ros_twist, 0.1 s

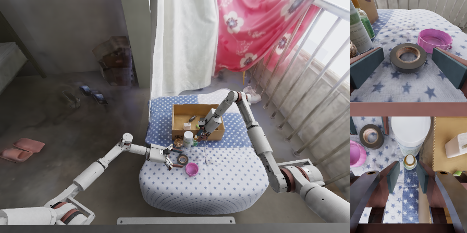R 637 -129 83, -1 35 -94, 100 -1 -1, 29. L 539 -38 16, 0 -91 -42, -100 0 1, 78. Base. Camera 115 0 848, 66 0 -75, -1 -100 0

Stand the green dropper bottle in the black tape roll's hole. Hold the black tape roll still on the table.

right_twist: {linear: {x: 0.002, y: 0.044, z: -0.013}, angular: {x: 0.00, y: 0.00, z: 0.00}}
right_gripper: {position: 0.030}
left_twist: {linear: {x: 0.000, y: 0.000, z: 0.000}, angular: {x: 0.00, y: 0.00, z: 0.00}}
left_gripper: {position: 0.077}
cmd_vel: {linear: {x: 0.000, y: 0.000}, angular: {z: 0.00}}
